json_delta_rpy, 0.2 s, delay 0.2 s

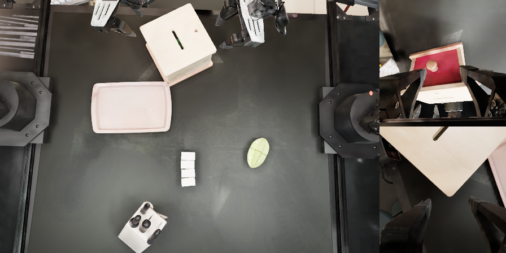R -214 -131 121, 13 46 -88, 96 -26 0, 51. L -209 88 96, 14 -52 -84, 98 22 3, 52. Camera 130 13 766, -14 0 -99, -3 100 1

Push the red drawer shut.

{"right": {"position": {"x": 3.1, "y": 9.6, "z": -3.2}, "grip": 1.00}, "left": {"position": {"x": -0.6, "y": -17.2, "z": 0.1}, "rotation": {"roll": -0.4, "pitch": -0.1, "yaw": 0.7}, "grip": 1.00}}
